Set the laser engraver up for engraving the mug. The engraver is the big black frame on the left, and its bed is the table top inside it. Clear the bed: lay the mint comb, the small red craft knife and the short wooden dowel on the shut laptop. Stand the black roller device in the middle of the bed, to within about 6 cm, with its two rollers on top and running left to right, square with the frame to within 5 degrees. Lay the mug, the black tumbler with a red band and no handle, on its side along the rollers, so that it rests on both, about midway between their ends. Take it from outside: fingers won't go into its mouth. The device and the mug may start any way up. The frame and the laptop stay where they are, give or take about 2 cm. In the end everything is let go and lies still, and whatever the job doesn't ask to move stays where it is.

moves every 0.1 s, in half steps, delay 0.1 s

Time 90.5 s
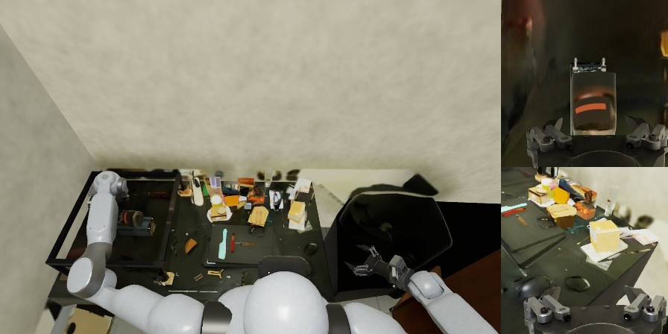C550 R602765356451560562569484570090e641668235 L351769407484598514501486599088e382702310

L504444502
L494478499
hold
hold
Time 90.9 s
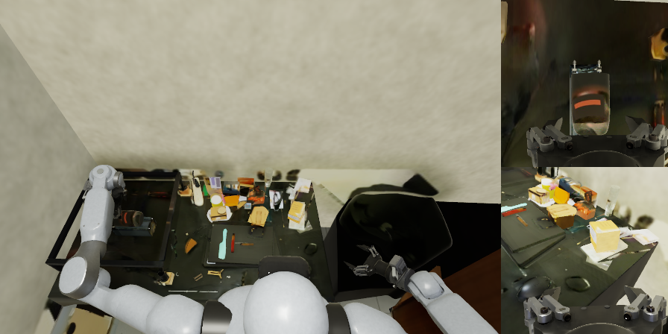C550 R602765356451560562569484570090e641668235 L352762407484598515501485599088e380698309

hold
hold
hold
hold
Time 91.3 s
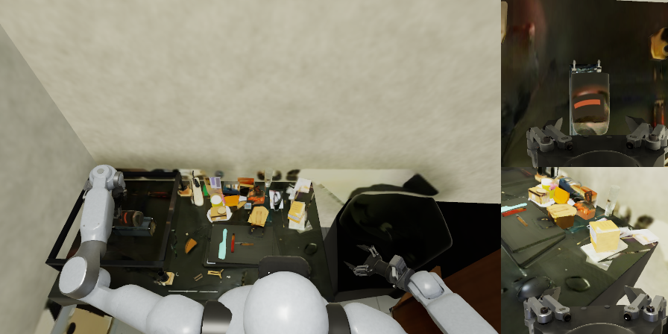C550 R602765356451560562569484570090e641668235 L352762407484598515501485599088e380698309

hold
hold
hold
hold
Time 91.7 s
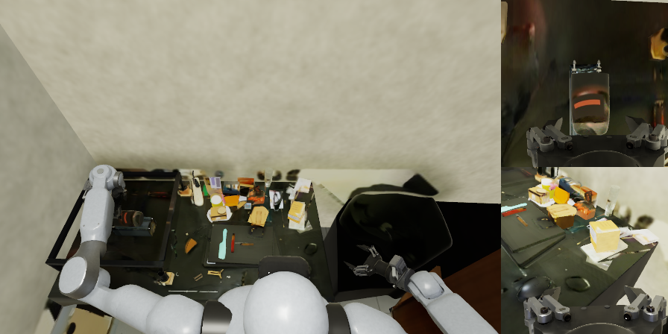C550 R602765356451560562569484570090e641668235 L352762407484598515501485599088e380698309

hold
hold
hold
hold
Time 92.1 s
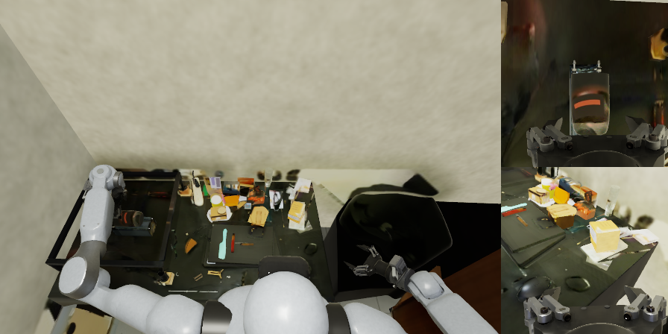C550 R602765356451560562569484570090e641668235 L352762407484598515501485599088e380698309

done
